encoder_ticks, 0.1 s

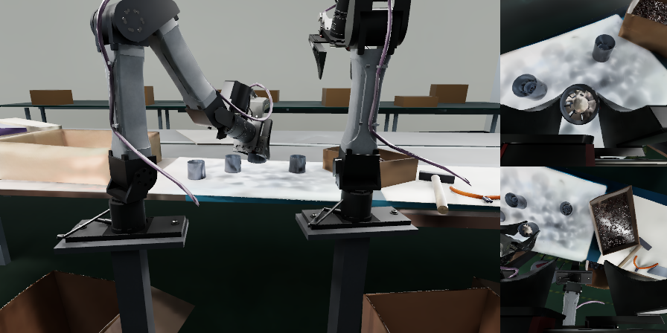R joints -11 85 110 -88 -6 -11, 269 -271 307, 47 1 -88, 3 -100 0, 87. L joints -48 91 36 31 -8 -3, 300 -67 83, 71 -57 -40, -63 -78 -1, 54. Camera -565 52 286, 96 -10 -27, -11 -99 0
1928,3012,3304,1044,1983,1924,87,1506,3086,2460,2399,1956,2010,54

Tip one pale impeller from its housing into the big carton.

1928,3012,3304,1044,1983,1924,87,1506,3077,2457,2409,1957,2009,44
